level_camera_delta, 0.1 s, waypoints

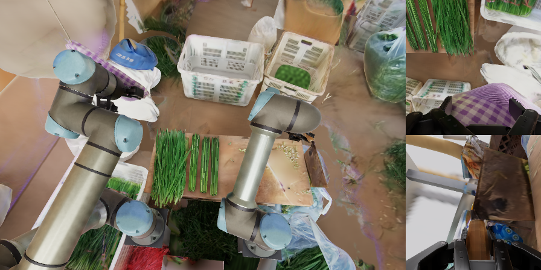R 560 936 560, 77 -6 -64, -11 97 -22, 33. L -267 590 526, 4 86 50, -100 0 8, 88. Camera 1028, 1 85 52, 100 -1 0

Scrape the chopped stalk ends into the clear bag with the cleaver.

R512500498500502500467
